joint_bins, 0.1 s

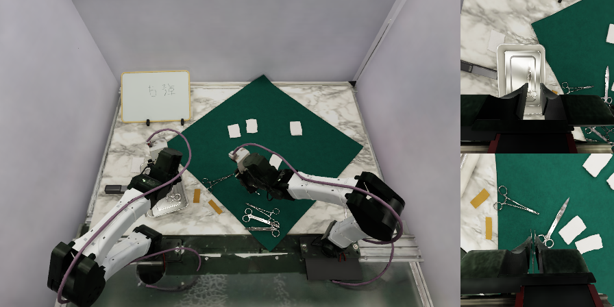R joints 53 87 44 -2 5 5, 231 -15 59, 48 50 -71, 73 -69 1, 12. L joints -27 54 35 -32 -28 -34, 242 251 108, 70 17 -69, 28 -96 5, 31. Camera -154 41 950, 49 -1 -87, -2 -100 0

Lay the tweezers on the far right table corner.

113 127 127 129 122 123 0 111 131 130 126 136 133 90
